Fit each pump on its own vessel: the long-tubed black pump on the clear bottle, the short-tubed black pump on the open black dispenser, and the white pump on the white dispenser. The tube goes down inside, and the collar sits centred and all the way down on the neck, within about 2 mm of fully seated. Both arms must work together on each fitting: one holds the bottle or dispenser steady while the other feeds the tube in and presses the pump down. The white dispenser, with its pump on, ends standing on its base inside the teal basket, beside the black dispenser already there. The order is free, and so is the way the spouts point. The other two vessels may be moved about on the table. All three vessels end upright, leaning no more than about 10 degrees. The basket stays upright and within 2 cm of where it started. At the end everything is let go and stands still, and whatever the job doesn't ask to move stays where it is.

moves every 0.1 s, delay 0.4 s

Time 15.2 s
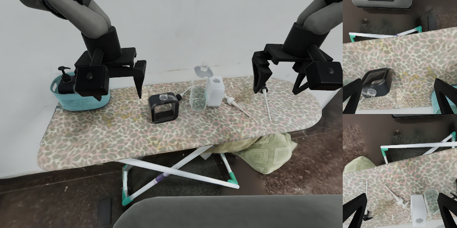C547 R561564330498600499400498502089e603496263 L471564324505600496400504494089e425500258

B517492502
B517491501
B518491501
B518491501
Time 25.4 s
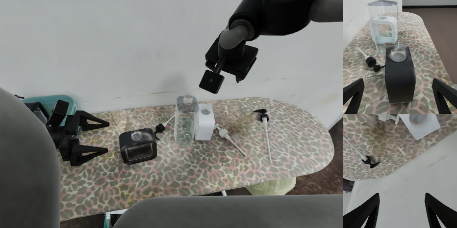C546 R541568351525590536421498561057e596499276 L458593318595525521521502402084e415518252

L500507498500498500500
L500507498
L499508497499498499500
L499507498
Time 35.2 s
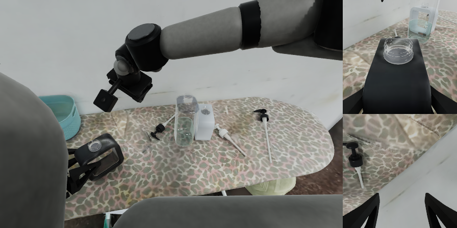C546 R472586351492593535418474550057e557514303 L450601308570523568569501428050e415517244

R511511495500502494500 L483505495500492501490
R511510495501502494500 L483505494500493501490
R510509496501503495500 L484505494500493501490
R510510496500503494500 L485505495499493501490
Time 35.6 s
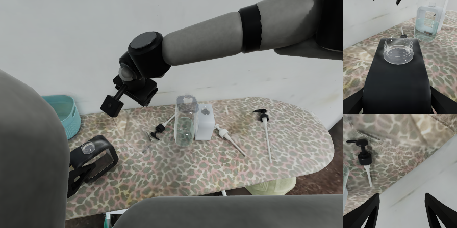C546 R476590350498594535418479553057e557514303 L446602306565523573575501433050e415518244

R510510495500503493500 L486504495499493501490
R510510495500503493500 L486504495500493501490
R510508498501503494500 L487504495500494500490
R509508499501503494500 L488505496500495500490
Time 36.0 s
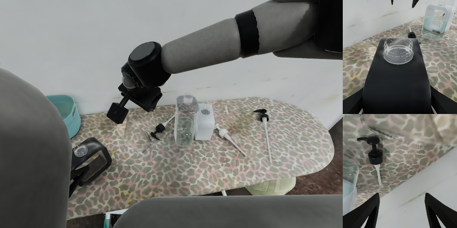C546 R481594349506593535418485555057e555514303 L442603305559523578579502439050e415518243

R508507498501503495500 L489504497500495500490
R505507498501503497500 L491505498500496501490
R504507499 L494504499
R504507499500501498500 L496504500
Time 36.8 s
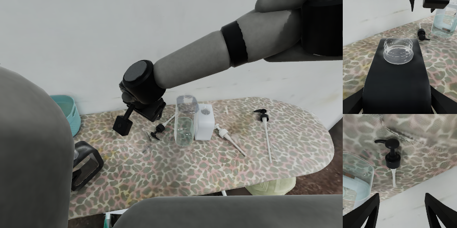C546 R486600346520591536419494559057e551514303 L437604303551523583585502447050e415519244

R502506498 L496503500
R502507499 L496503500e497502497
R502507498500501499500 L496503500
R502507498 L496504497
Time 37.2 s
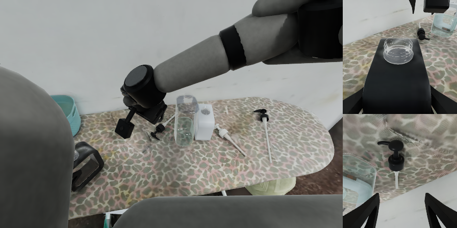C546 R487602345521591535420496559057e551515303 L437605302552523583585502447050e414519244

R502506499 L496505496
R502507499500502499500 L497502503
R502506499 L498502503
R502506498 L499503500
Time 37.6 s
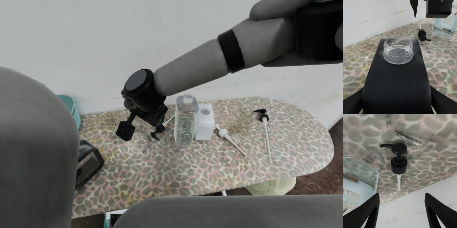C546 R487604345522591535420497560057e550516303 L437605302552523583585502447050e414520244

R502506498 L500503499
R502505498 L500502500
R500503499 L500502500
R500502499 L500502499
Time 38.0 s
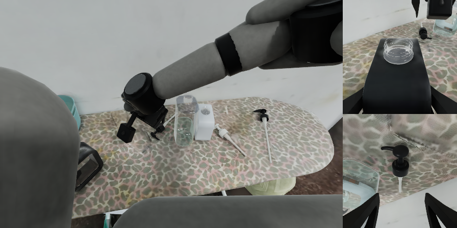C546 R488606344524591535420498560057e549517303 L436605302550523583585502448050e414520244

R500502499
R500502499 L500502499
hold
hold
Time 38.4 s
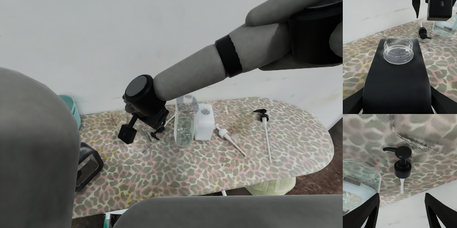C546 R489606344524591535421498561057e549517303 L436606302551523583585502448050e414521244

hold
hold
hold
R500507501
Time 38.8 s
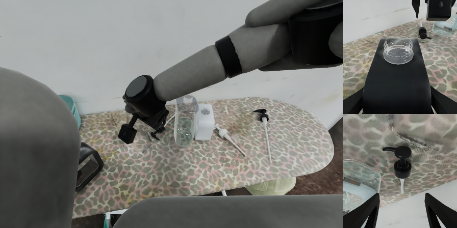C546 R489607344524590535421498561057e549518304 L436606302551523583585502448050e414521244

R500513502
R501517501
R501516503
R500516503
R500516502
R499512501
R499512502
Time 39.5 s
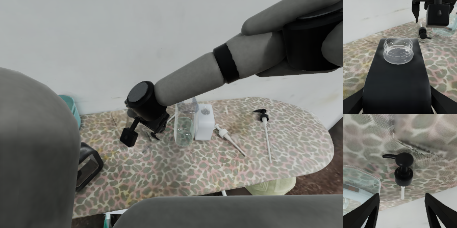C546 R489611344524591535421498561057e549520304 L436606302551523583585502447050e414521244

R499513503
R501517502
R500515502500500499500
R499512501
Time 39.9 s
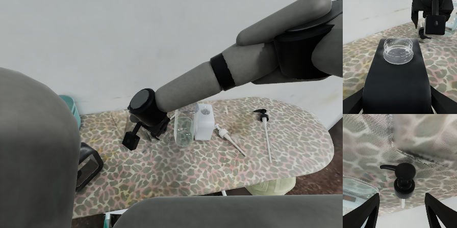C546 R489616345524591535421498561057e548524305 L436606302551523583585502447050e414521244

R498510501
R499507501500499500460
R500504501500499500460
R499501500500500500460
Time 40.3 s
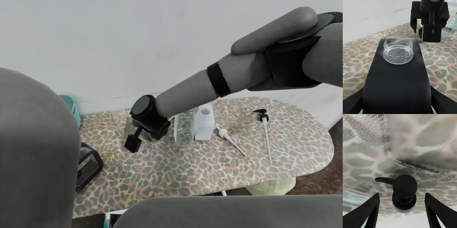C546 R490622346525590535421498561057e547527306 L436606302551523583585502447050e414521244

R500501501500500500471
R499501500499499500471
R499501500499500500471
hold
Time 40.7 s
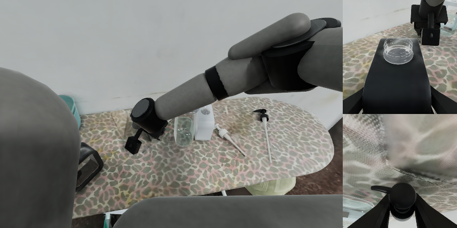C546 R490623346525590535421498561030e546529306 L436606302551523583585502447050e414521244

hold
R500496499
R500490499
R500486501
R500485500
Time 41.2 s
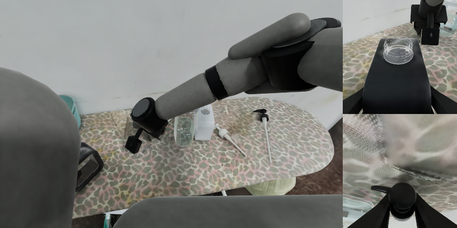C546 R490623347525590535421498562030e547529306 L436606302551523583585502448050e414521244

R499485498499501502490
R498484497499501503490
R499484499499501502490
R500485499499501502490
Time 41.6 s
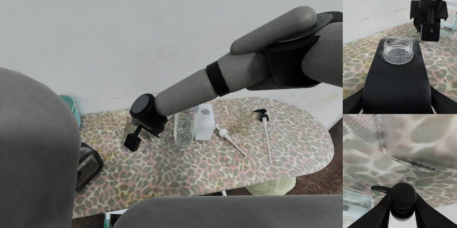C546 R490620347525590535421498561030e547527305 L436606302551523583585502448050e414521244

R496486497498502504490
R494487495497502505490
R493488495497503505490
R493488495497503506490e510502501
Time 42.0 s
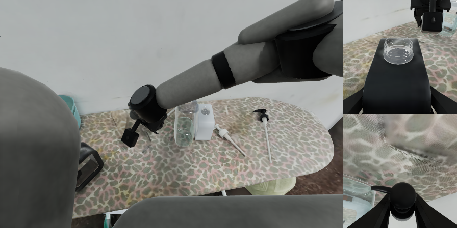C546 R489614346522591534422496562030e549523305 L436606302551523583585502448050e414521244

R493488495496503506490e511503501
R496492496497503505490
R496494495497503504490
R492493493497502504490
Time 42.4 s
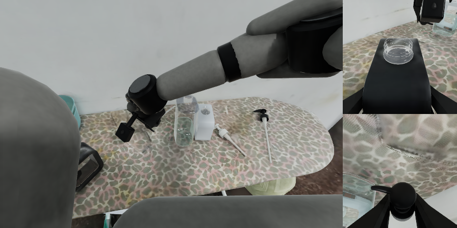C546 R485609345516594530424493564030e552522305 L436606302551523583585502448050e414521244

R490490493497502505490
R492490493497503505490
R493491493497503505490
R492491493497503504490
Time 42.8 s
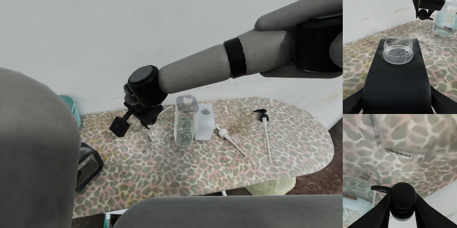C546 R482605343510596526426490566030e554522306 L436606302551523583585502448050e414521244

R492491493497503504490
R494494495498502503490
R494495494498502503490
R493494494497503504490
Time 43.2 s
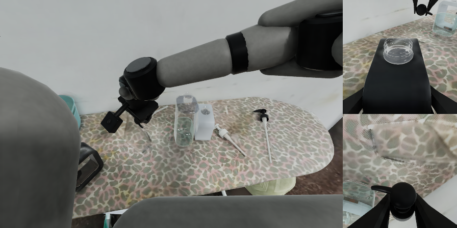C546 R478601341504597522428488568030e555522306 L436606302551523583585502448050e414521244

R490491493497503505490
R491491492497503504490
R491492492497503504490
R490491492497502504490
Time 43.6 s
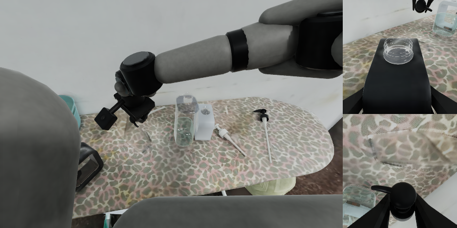C546 R475598339500598520430486571030e555522306 L436606302551523583585502448050e414521244

R490491491497502504490
R491492492498502504490
R490493491498502504490
R489493491497502504490
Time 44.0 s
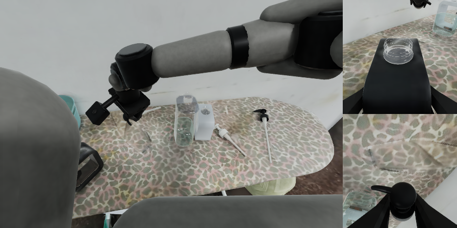C546 R472594337495599516434485573030e555522306 L436606302551523583585502448050e414521244

R487491490497502505490
R488491490497502505490
R488492490497502505490
R488491492497502505490
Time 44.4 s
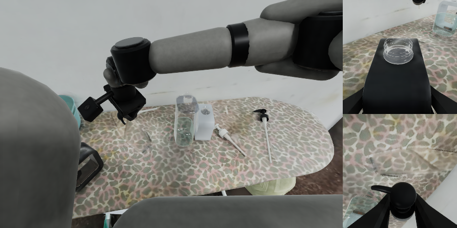C546 R469591335491599514437484576030e555523307 L436606302551523583585502448050e414521244

R487491492498502505490
R490493492498502504490
R490493491498502504490
R489492491497502505490
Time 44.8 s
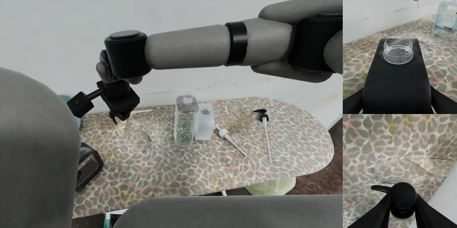C546 R464588332485598510440483578030e555524307 L436606302551523583585502448050e414521244

R487491490497502505490
R488491490497502505490
R488491490498502505490
R488491491498503505490
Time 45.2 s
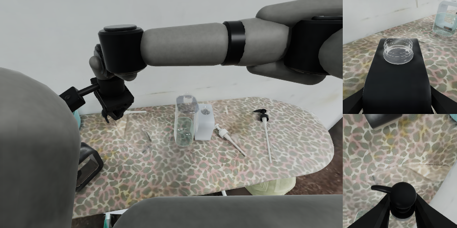C546 R461584330480598508443482580030e554526308 L436606302551523583585502448050e414521244

R489493491497503505490
R488492490497502506490
R489492490497503506490
R488491489496503506490
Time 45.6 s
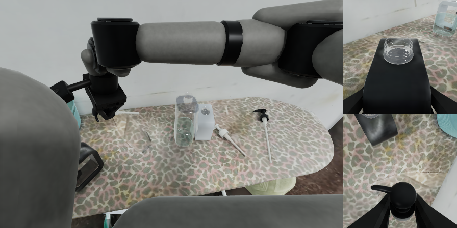C546 R456581327474596505447481583030e552528308 L436606302551523583585502448050e414521244

R488491489496503506490
R488492489497503506490
R491494491497502505490
R491493490496502506490
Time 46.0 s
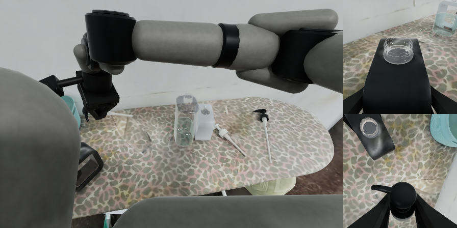C546 R452578324467594503452481586030e551531309 L436606302551523583585502448050e414521244

R490492491496504508490
R489492488496504508490
R489493487495504508490
R493494491497503505490
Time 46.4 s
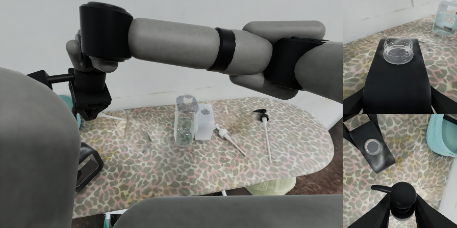C546 R448575321460592500456481588030e550535309 L436606302551523583585502448050e414521244

R493495491496504507490
R492493489495505510490
R492494487493505511490
R493495487493507512490
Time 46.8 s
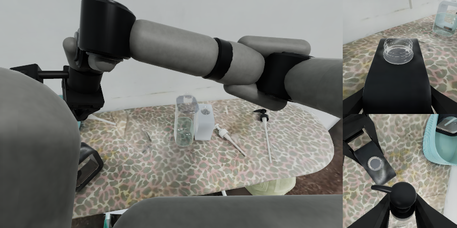C546 R444572318451587498463482591030e548541309 L436606302551523583585502448050e414521244

R494495488492508513490
R496497490494505510490
R498497492494506510490
R498495493494508512490
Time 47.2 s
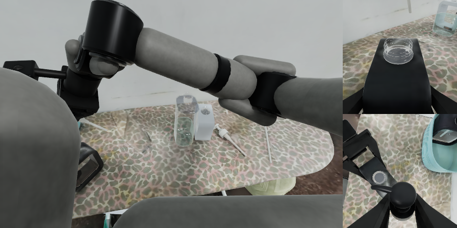C546 R441570314440580496472484595030e547551308 L436606302551523583585502448050e414521244

R499497492494506510490e499529488
R499498494495505508490e499522490
R499497493496505508490
R498497494496505508490
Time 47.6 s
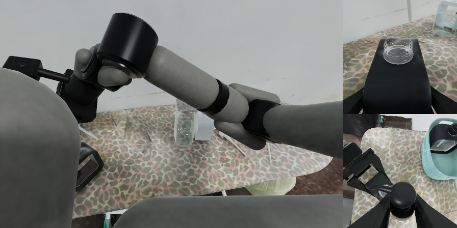C546 R440568311428569496483488598030e546565304 L436606302551523583585502448050e414521244

R498496492496504508490
R499497496498503505490
R497496495497504505490
R494492493496505508490e490515487
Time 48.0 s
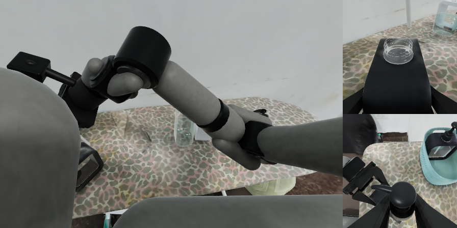C546 R439567309420560498492493599030e545575299 L436606302551523583585502448050e414521244

R492489488495506510490e488519483
R494492492497504507490
R497493494499501504490
R499496498
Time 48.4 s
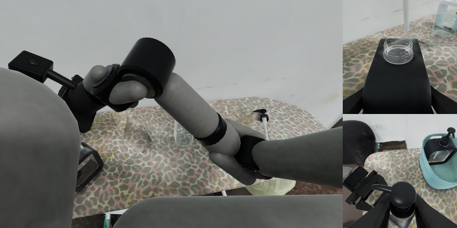C546 R438566307415553500499497600030e543581294 L436606302551523583585502448050e414521244

R500497499
R500498499
R500498499
R500498499
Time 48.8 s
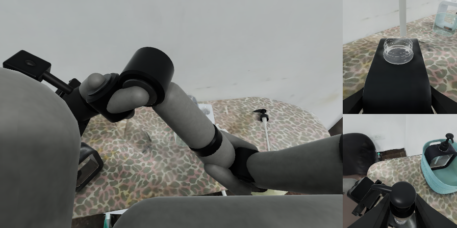C546 R436564305412548503504501600030e540585290 L436606302551523583585502448050e414521244

hold
hold
hold
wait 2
R498506500
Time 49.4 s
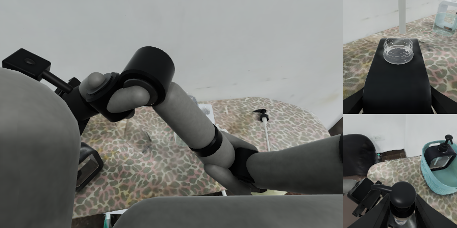C546 R436563305412547503504501600030e540585290 L436606302551523583585502448050e414521244

R495512500
R496515500
R500520502
R502521503499501499490
R502522502
R502522502499501500490e516504500
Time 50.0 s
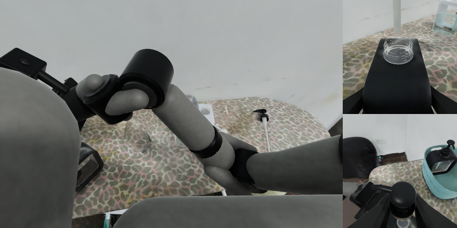C546 R434563303411545502502500600030e540586290 L436606302551523583585502448050e414521244

R502520502e516503501
R503521503
R502516502
R501514502501500499490
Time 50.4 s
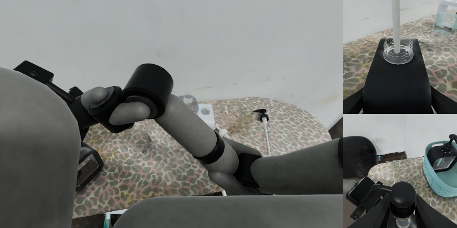C546 R434568303410543503503501600030e543588288 L436606302551523583585502448050e414521244

R501515503
R502516501
R502515501
R501513501
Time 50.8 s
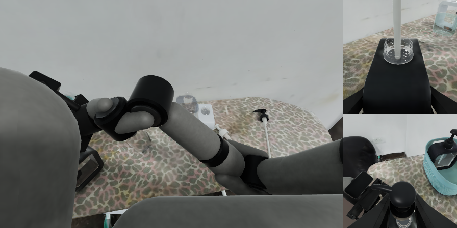C546 R435572304410542503504501600030e547589288 L436606302551523583585502448050e414521244

R501513501
R501513501
R501513501
R501513501499499499490
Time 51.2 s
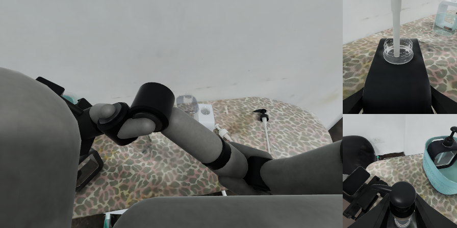C546 R435574304409542504504500600030e549589287 L436606302551523583585502448050e414521244

R501514500
R501514501
R501514501
R501513501
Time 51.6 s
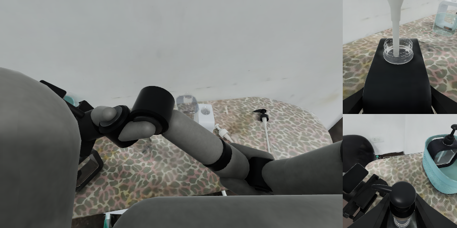C546 R435576304409542504504500600030e550590287 L436606302551523583585502448050e414521244

R501513501
R501513500
R501511500
R501510500
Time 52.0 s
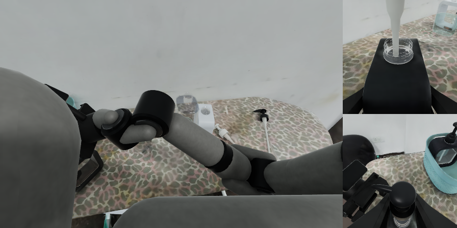C546 R435578304409542503504500600030e552590287 L436606302551523583585502448050e414521244

R501509501
R501508501
R501506501
R500504500
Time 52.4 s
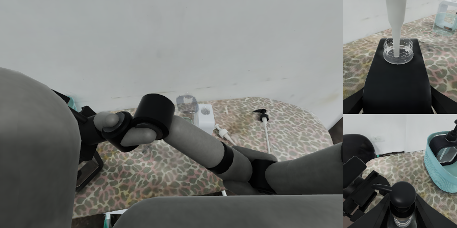C546 R435580304409542503503500600030e552590286 L436606302551523583585502448050e414521244

R500503501
R501502500
hold
hold
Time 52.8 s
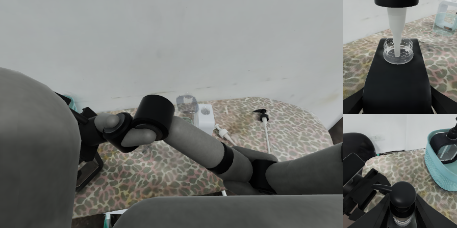C546 R435581304410543503503500600030e553590286 L436606302551523583585502448050e414521244

hold
hold
R500507500
R500513499
